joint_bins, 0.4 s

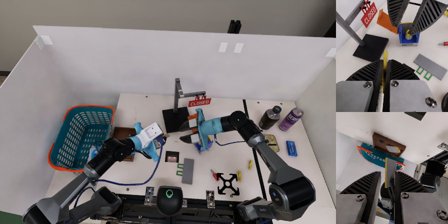R joints 20 82 -65 54 60 73, 252 -3 230, 10 79 -61, -92 -16 -35, 21. L joints -36 55 -47 -15 37 34, 234 84 224, 54 -56 -62, -80 -56 -19, 5. Camera -142 44 952, 57 2 -82, 6 -100 1

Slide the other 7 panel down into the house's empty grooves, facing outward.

151 152 104 122 123 119 54 140 109 141 130 129 159 0
